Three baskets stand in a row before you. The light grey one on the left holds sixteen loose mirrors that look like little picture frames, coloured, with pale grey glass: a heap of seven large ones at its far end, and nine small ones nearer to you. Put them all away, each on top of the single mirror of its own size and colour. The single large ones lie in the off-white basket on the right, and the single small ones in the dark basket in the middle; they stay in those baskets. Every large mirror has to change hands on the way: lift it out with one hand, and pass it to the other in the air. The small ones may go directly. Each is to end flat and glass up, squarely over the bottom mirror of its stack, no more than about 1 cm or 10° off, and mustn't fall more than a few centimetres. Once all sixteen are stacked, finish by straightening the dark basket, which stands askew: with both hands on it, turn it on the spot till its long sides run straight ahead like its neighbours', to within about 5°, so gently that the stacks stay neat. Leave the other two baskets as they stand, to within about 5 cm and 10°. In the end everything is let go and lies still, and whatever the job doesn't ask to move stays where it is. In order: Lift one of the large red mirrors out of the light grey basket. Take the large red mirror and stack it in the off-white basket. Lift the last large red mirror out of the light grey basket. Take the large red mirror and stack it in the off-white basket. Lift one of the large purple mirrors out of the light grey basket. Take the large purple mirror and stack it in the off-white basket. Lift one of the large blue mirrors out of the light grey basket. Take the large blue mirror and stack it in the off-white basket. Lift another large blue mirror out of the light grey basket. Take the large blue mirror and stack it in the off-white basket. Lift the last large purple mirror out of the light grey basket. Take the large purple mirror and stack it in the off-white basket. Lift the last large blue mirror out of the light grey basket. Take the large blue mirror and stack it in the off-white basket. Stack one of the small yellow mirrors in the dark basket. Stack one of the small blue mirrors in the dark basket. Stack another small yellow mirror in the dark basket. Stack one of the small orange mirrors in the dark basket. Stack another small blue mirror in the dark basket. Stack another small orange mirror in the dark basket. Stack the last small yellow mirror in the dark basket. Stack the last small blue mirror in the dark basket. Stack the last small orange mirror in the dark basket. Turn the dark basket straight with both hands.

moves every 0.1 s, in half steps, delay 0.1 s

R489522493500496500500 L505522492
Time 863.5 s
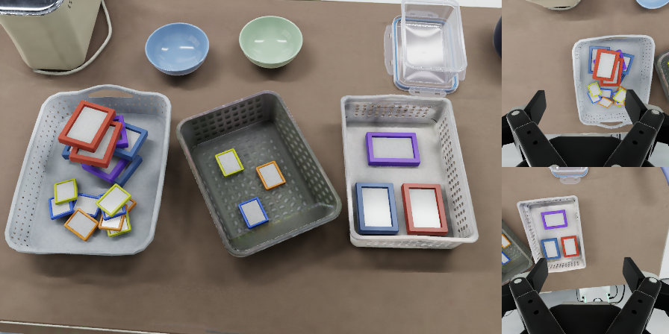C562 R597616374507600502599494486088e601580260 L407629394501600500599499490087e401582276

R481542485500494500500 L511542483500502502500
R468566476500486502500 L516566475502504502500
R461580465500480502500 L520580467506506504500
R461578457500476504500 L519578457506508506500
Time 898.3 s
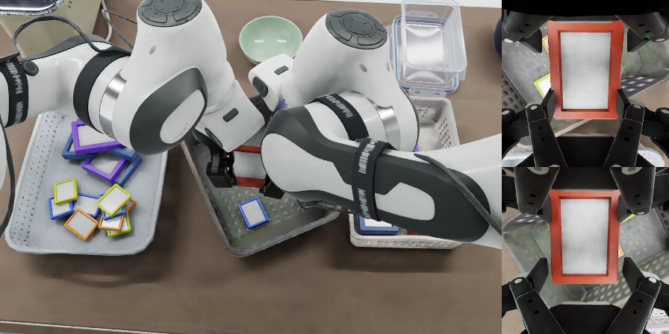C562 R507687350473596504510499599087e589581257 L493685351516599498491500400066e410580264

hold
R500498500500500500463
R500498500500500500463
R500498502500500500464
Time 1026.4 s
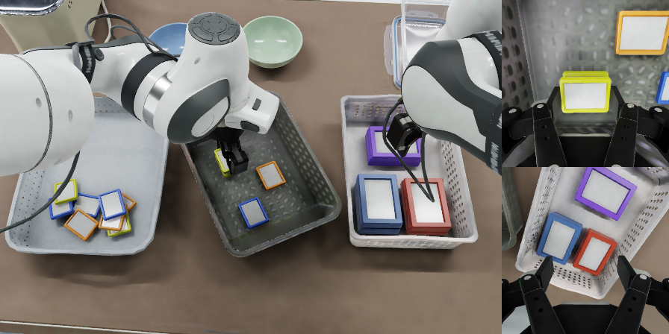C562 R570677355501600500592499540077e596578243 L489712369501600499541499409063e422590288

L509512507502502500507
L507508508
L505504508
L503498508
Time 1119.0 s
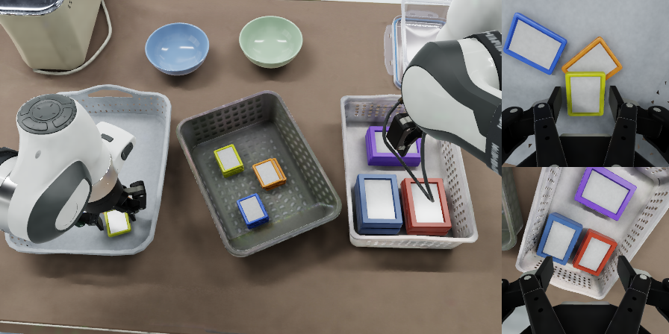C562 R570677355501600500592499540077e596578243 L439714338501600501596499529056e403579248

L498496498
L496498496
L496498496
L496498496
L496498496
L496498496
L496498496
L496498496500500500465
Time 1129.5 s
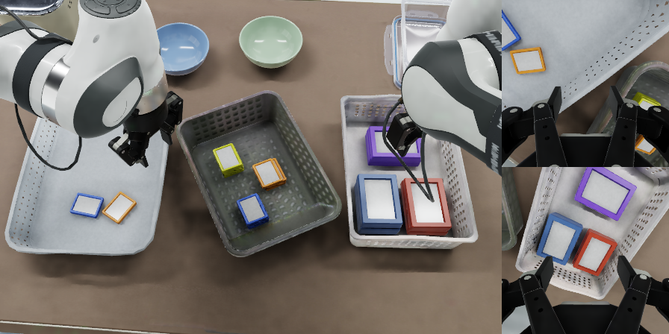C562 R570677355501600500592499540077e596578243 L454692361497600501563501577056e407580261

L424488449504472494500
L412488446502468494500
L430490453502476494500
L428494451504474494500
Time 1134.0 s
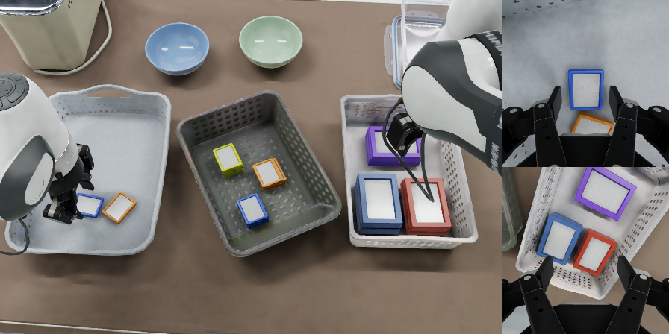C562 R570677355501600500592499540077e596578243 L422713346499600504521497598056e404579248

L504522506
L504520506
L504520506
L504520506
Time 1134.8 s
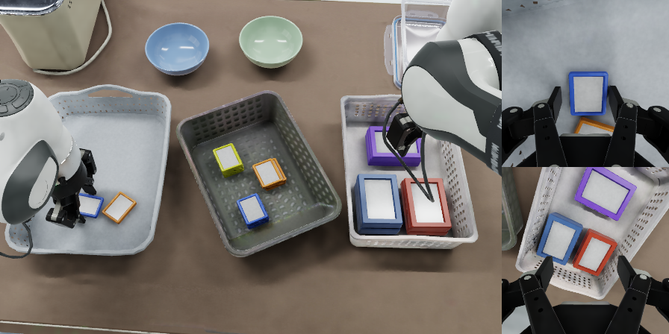C562 R570677355501600500592499540077e596578243 L422716346499600502521498598056e405579252

L500494506
L498494502
L498496498
L498498496
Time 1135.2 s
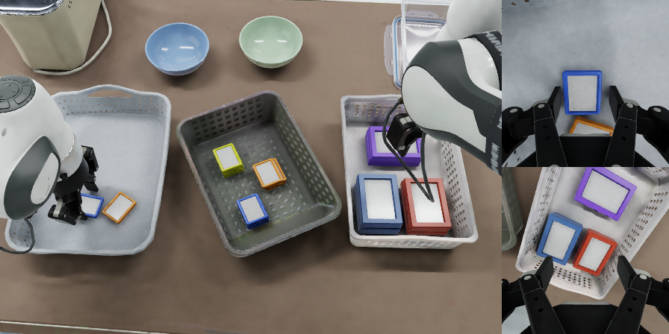C562 R570677355501600500592499540077e596578243 L423716347499600502521498598056e405579253

L496498494
L496498494
L496498494
L496498494
L496498494
L496498496500500500465
L498496496500500500465
L498496496500500500465
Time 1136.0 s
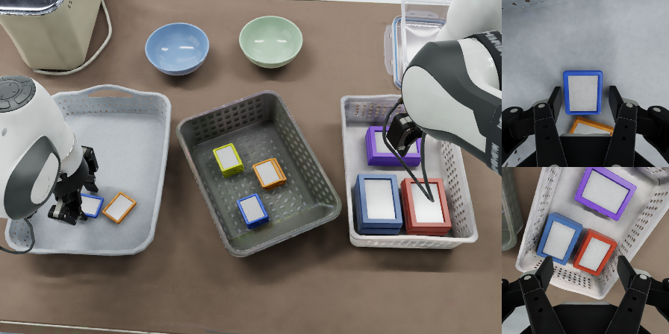C562 R570677355501600500592499540077e596578243 L422716347499600502521498598041e405579253

L498496496500502500480
L498496496500502500483
L498496496500502500483
L498468498500502500483
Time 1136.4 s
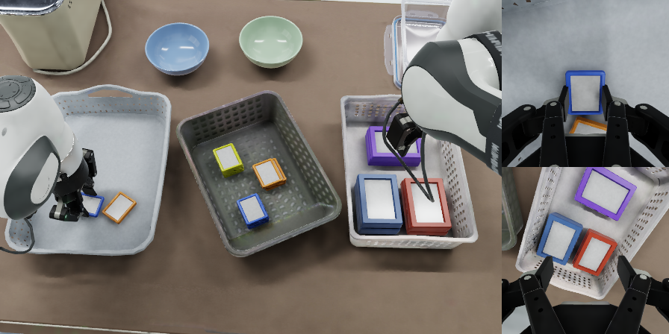C562 R570677355501600500592499540077e596578243 L422716346499600502521499598039e405579252

L498440498
L510398501502514500490
L522364502502528500490
L562364502504540498490
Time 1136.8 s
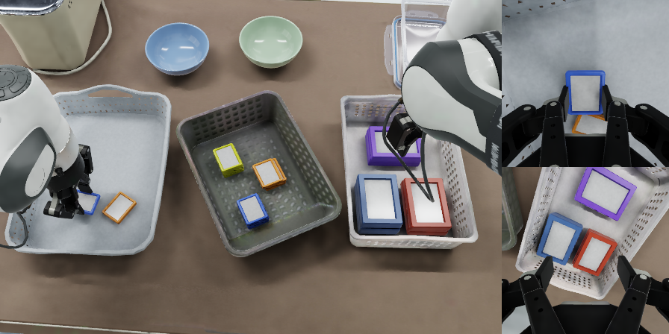C562 R570677355501600500592499540077e596578243 L422706346498600500525500597039e404580245

L598376499504546496490
L616420498502542496490
L622460497500538494490
L620488497496536494490
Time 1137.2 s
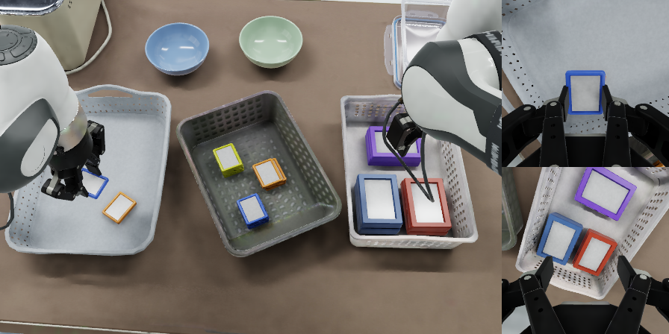C562 R570677355501600500592499540077e596578243 L435689345497600504543498590039e403581236

L594504501496528494490
L598510503493526492490
L605512507491528493490
L619512508491530493490
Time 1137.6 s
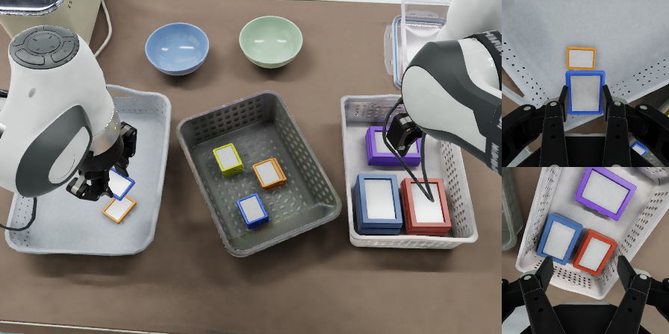C562 R570677355501600500592499540077e596578243 L445688344496600505554498584038e403581237

L607514508491526493490
L611514508491526493490
L615514508491528493490
L623514507491532493490
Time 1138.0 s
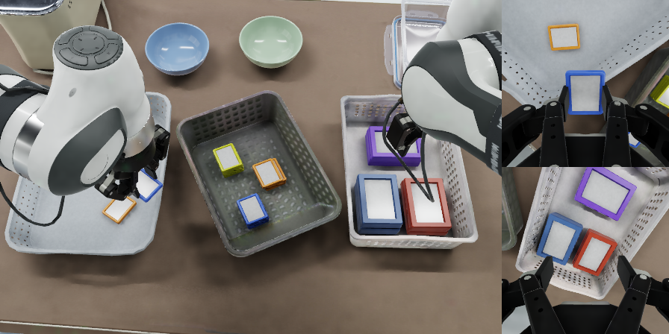C562 R570677355501600500592499540077e596578243 L457688343496600505564499577038e405580242

L605514507491526493490
L607514506491526493490
L609516506492528495490
L619514508494532494490
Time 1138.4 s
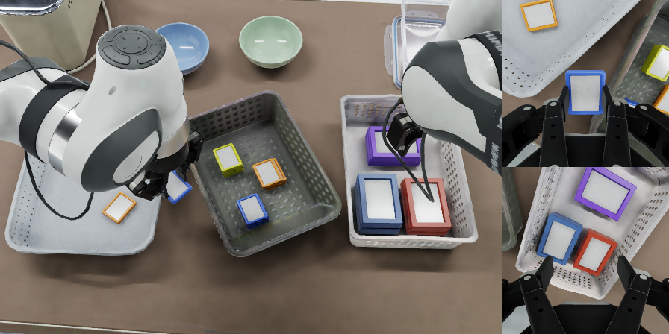C562 R570677355501600500592499540077e596578243 L470688343498600504572499569038e407580248

L603516507494528496490
L607524506494528496490
L609532506494530496490
L617538506492532497490
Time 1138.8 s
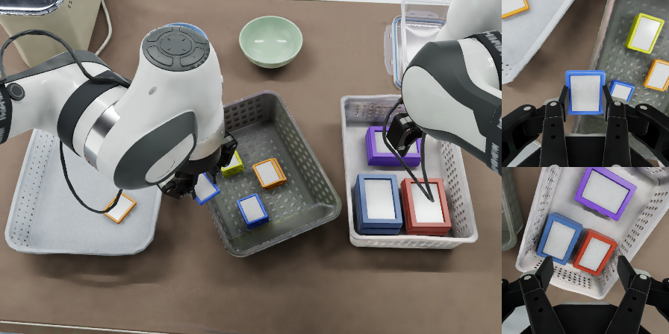C562 R570677355501600500592499540077e596578243 L481688342498600504580499560038e410580255

L603536507492526495490
L593552509492526495490
L579564510494526494490
L571570509496526494490
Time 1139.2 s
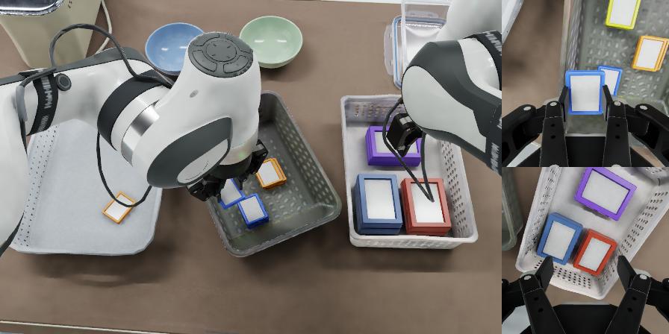C562 R570677355501600500592499540077e596578243 L491692342497600503586501550038e413581263

L569568507495522492490
L563560506495520492490
L552552504495514492490
L546546505495510492490
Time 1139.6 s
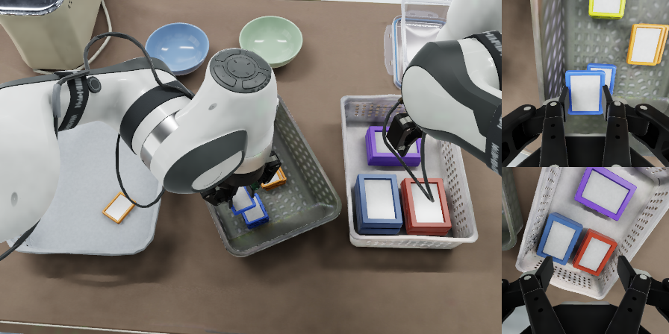C562 R570677355501600500592499540077e596578243 L495699342497600502590502544038e415582269

L540542505495508492490
L538540505497508492490
L538538503498508494490
L536540503498506494490
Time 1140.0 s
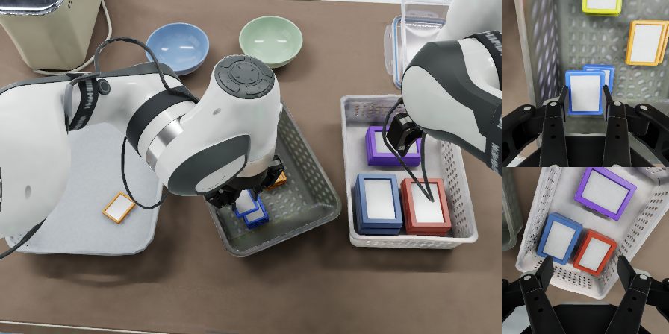C562 R570677355501600500592499540077e596578243 L496702343497600502591501542038e416583272

L536540501496506494490
L536534501495504492490
L536530501497504492490
L534526502497504492490
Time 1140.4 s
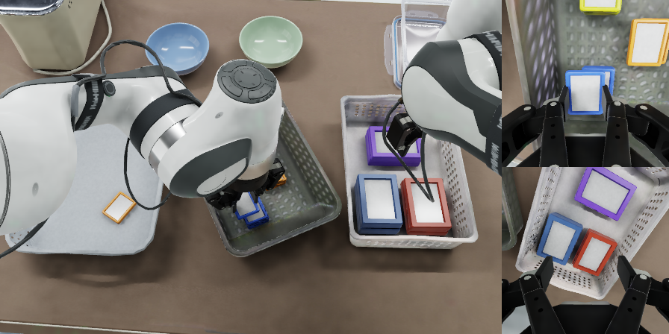C562 R570677355501600500592499540077e596578243 L496704343497600502591502541038e417583273

L534522502497504492490
L532522502498504494490
L532522502498504494490
L528522500498502494490
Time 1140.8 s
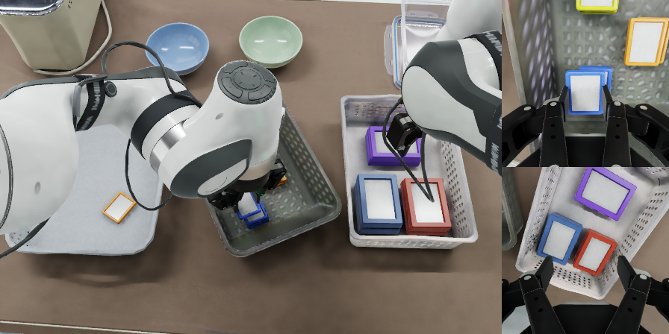C562 R570677355501600500592499540077e596578243 L497705343498600502591501541038e417584274

L522516502
L512508503
L504500504
L498494504
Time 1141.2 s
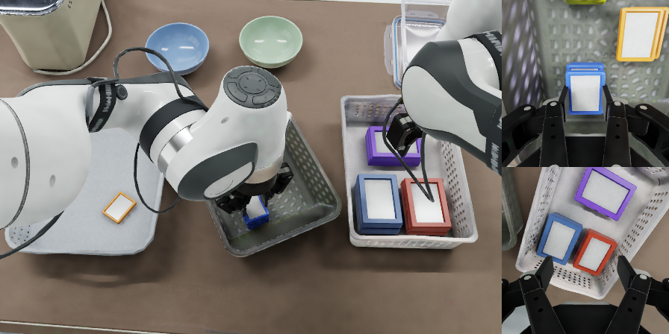C562 R570677355501600500592499540077e596578243 L501708343501600500592499540038e418585277

L496494502
L494494500
L492496499
L492496499
L492496499
L494496496
L494496496
L494496496
L496504498
L498512498
L498512498
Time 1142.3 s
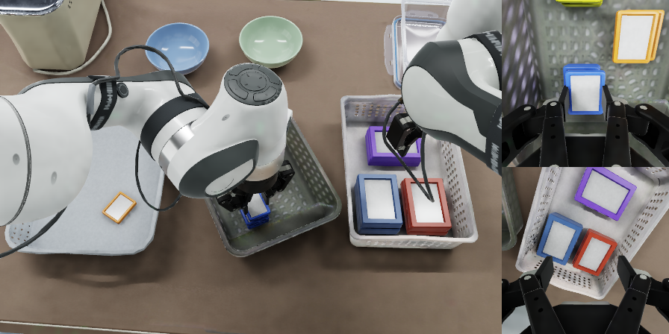C562 R570677355501600500592499540077e596578243 L501708343501600501592499540038e418585278

L500512498
L502510498500500500514
L502510500500500500513
L502510500500500500513
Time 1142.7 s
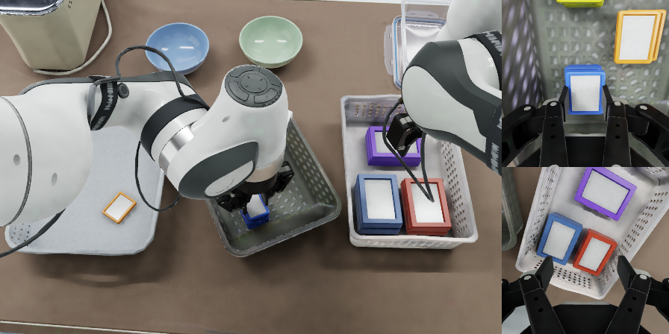C562 R570677355501600500592499540077e596578243 L500708343500600501592499540044e418585278

L502510500498498500507
L502510500
L504508500
L504508500
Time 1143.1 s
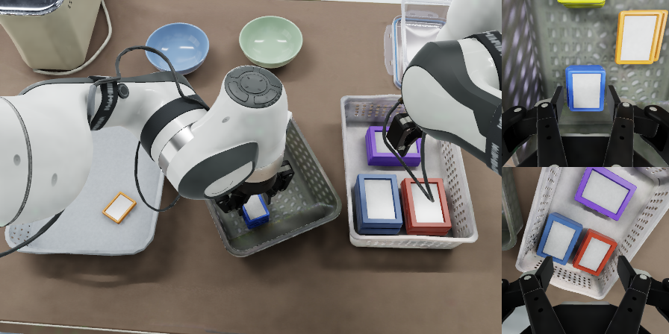C562 R570677355501600500592499540077e596578243 L500708343500600501592500540051e418585278

L506506500
L504478500500500498500
L502450502500502498500
L480416503500518498500
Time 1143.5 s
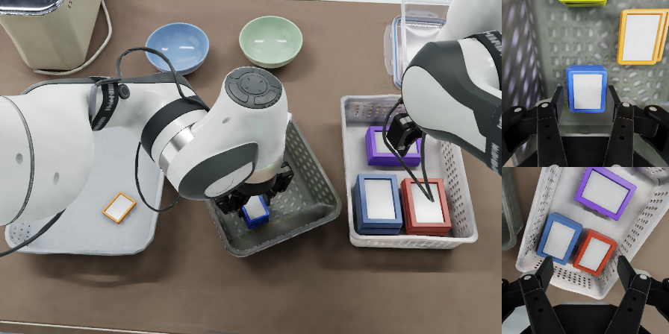C562 R570677355501600500592499540077e596578243 L500708344500600501592500540051e418585277

L456388499500532500500
L425392495498540500505
L403406493498542500505
L401432487498538498505
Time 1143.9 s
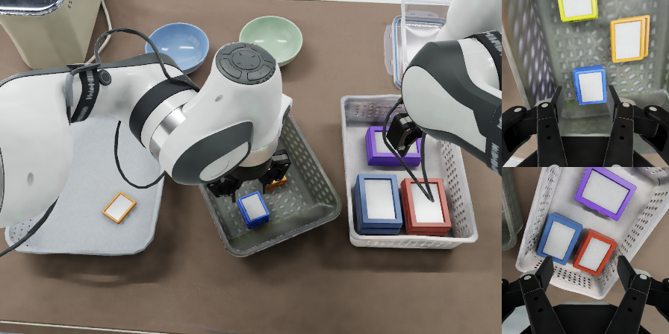C562 R570677355501600500592499540077e596578243 L495696346499600502597500523056e415582271

L395460483498536498500
L392478480498536498500
L398486479496534498500
L396488479496536496500
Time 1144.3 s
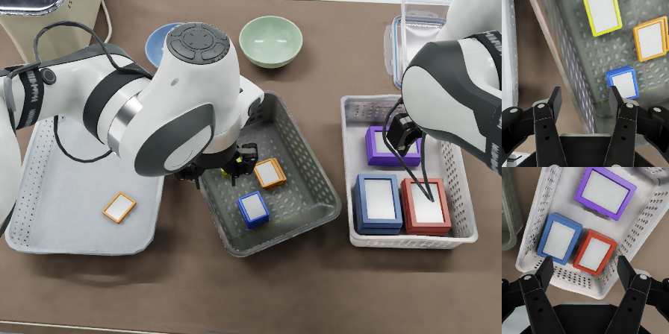C562 R570677355501600500592499540077e596578243 L481693347498600501600501505056e410580261

L396486481498536496500
L402484481498534496500
L402484481500534494500
L402484481500536494500
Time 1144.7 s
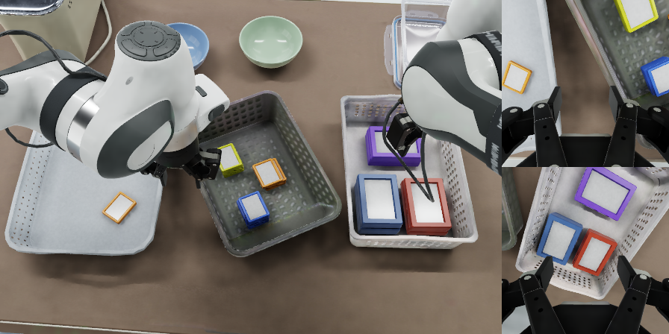C562 R570677355501600500592499540077e596578243 L467693347498600501599502488056e407579255

L407484483500536494500
L405492483500536494500
L405500483500536494500
L413504484500534494500
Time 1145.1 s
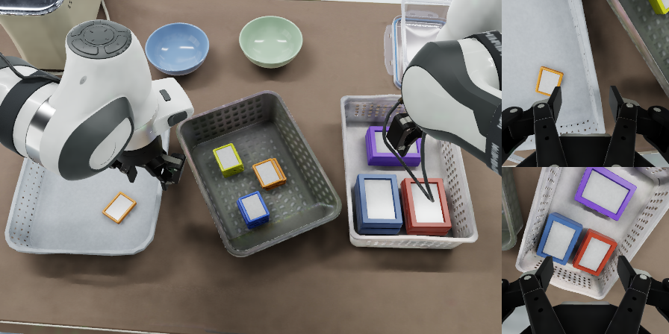C562 R570677355501600500592499540077e596578243 L453693347498600500595502470056e403579250

L421524486502536494500
L433536489502536494500
L441544490504534494500
L457534491504526496500
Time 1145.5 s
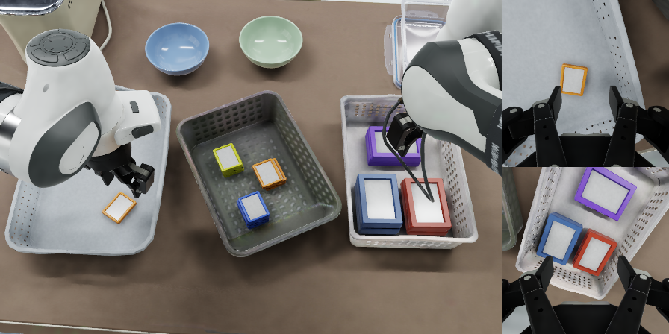C562 R570677355501600500592499540077e596578243 L443699346499600499589500455056e401579248

L472532494504518498500
L482528497502514498500
L486528499502512498500
L488528503502512498500
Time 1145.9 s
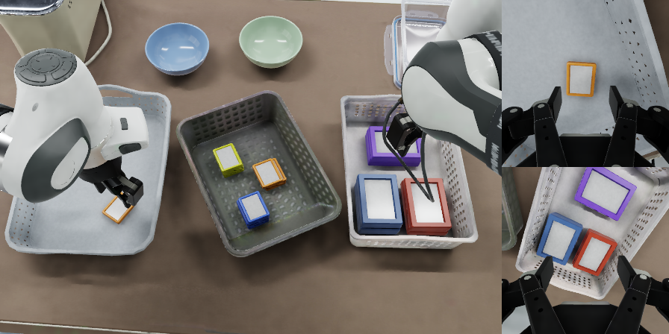C562 R570677355501600500592499540077e596578243 L440704345500600499586500449056e401579249

L488526505502510498500
L490524507502508498500
L490522507502508498500
L488522507502508500500
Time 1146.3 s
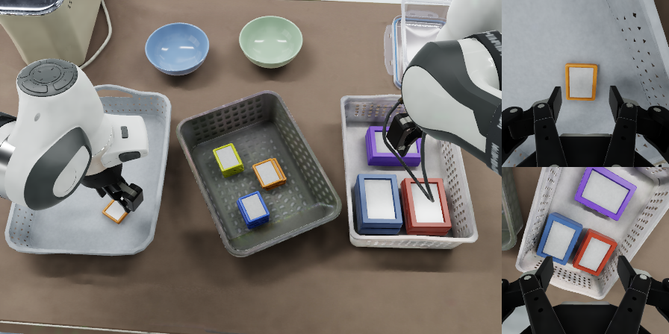C562 R570677355501600500592499540077e596578243 L440708345500600500584500446056e401579251

L488522505500508500500
L488516505500506500500
L488510507
L489504509
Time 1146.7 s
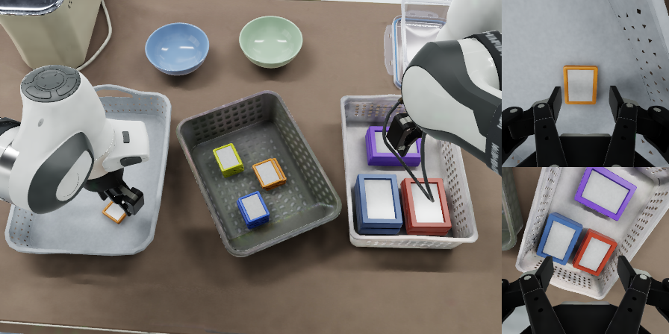C562 R570677355501600500592499540077e596578243 L439710345500600499584499445056e402579253

L489500509
L489498509
L489498509
L490498507
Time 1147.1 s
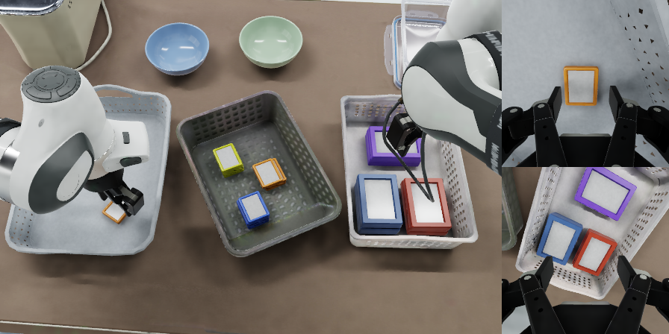C562 R570677355501600500592499540077e596578243 L439710345500600499583499445056e402579253

L494500504
hold
hold
hold
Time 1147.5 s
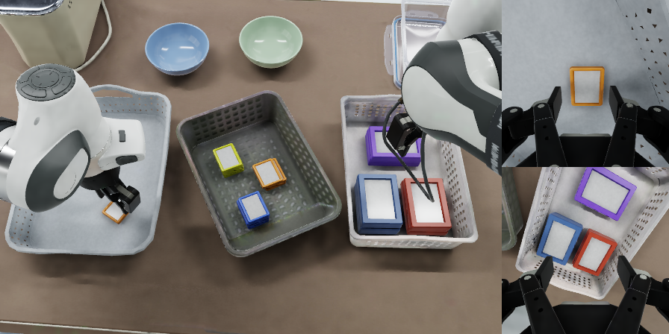C562 R570677355501600500592499540077e596578243 L438710346500600500583499444056e402579253

hold
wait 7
L500508500
L500514500
L500520498
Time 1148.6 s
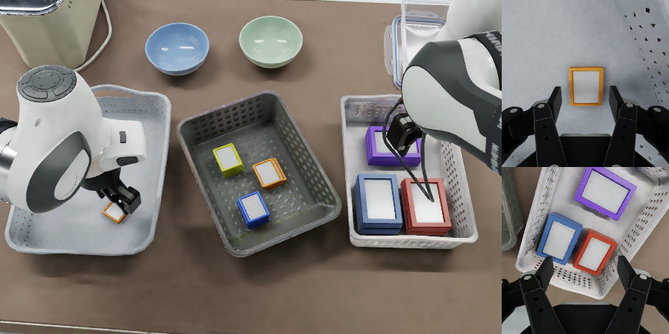C562 R570677355501600500592499540077e596578243 L438711346500600500582500443056e402579254

L500522500
L502524500
L502522502
L502518502
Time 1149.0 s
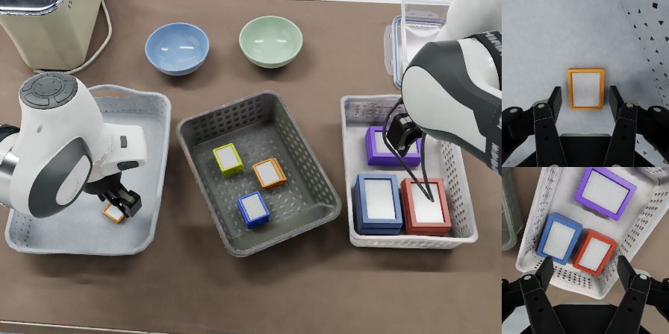C562 R570677355501600500592499540077e596578243 L438714345500600500582500443056e403579255

L502512502
L500508502
hold
hold
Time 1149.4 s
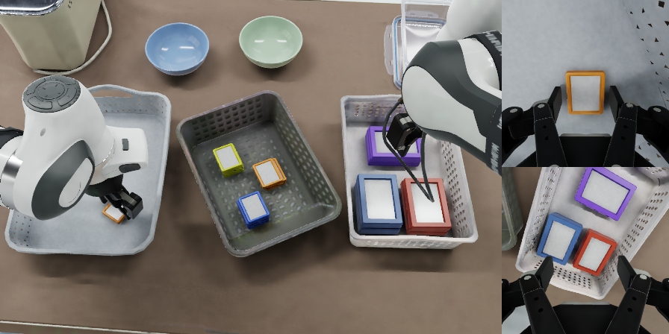C562 R570677355501600500592499540077e596578243 L438715346501600500582499443056e403579257

hold
hold
L500500502500500500465
L500500502500500500465
L502500502500500500465
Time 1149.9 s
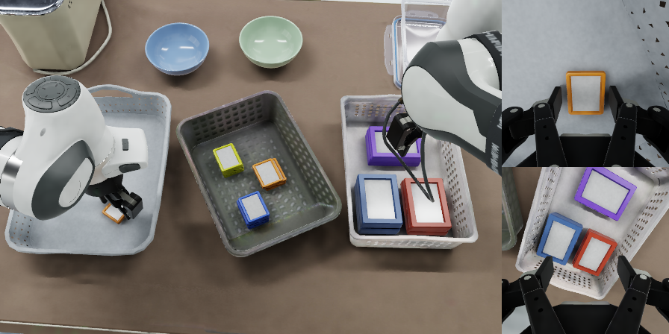C562 R570677355501600500592499540077e596578243 L438715346501600500582499443041e403579257

L500500500500500500480
L500500500500500500483
L500500500500500500483
L500474500500500500483
L500448500
L508406501500488500490
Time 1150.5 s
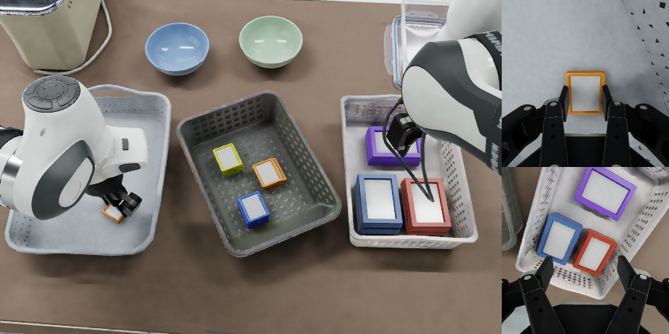C562 R570677355501600500592499540077e596578243 L438715346501600500582499443038e403579255

L514366501500474500490
L544352505500460500490
L573354505500454500490
L592394503500456498490
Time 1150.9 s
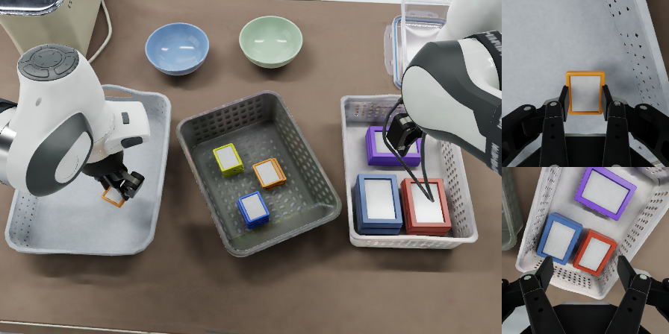C562 R570677355501600500592499540077e596578243 L443698349500600501590501456038e402579251

L603434505498460498490
L603464507496462496490
L574484503492472497490
L577494507492472495490
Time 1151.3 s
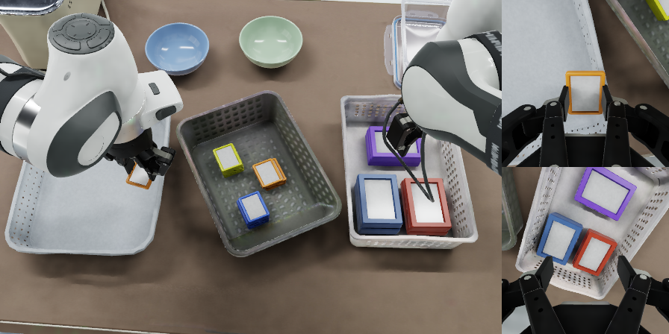C562 R570677355501600500592499540077e596578243 L456690351499600504596502473038e404579250

L581496512490470497490
L595494515492466497490
L577494511492476497490
L579494512492476499490
